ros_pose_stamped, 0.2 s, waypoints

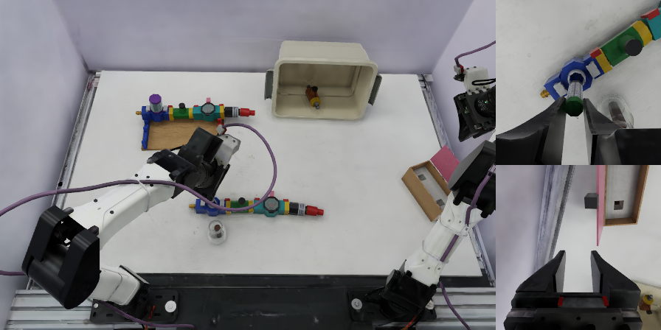R 380 -522 188, 27 5 -96, -28 96 -3, 34. L 258 132 113, 42 -26 -87, -52 -85 0, 16. Camera -184 49 954, 52 -1 -85, -1 -100 1
right_pose: {position: {x: 0.3803, y: -0.5219, z: 0.1878}, orientation: {x: -0.143, y: 0.980, z: 0.006, w: 0.141}}
right_gripper: {position: 0.0340}
left_pose: {position: {x: 0.2582, y: 0.1318, z: 0.1126}, orientation: {x: 0.931, y: -0.261, z: 0.246, w: 0.069}}
left_gripper: {position: 0.0157}

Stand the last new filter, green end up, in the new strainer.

right_pose: {position: {x: 0.3794, y: -0.5205, z: 0.1890}, orientation: {x: -0.144, y: 0.979, z: 0.006, w: 0.143}}
right_gripper: {position: 0.0344}
left_gripper: {position: 0.0000}
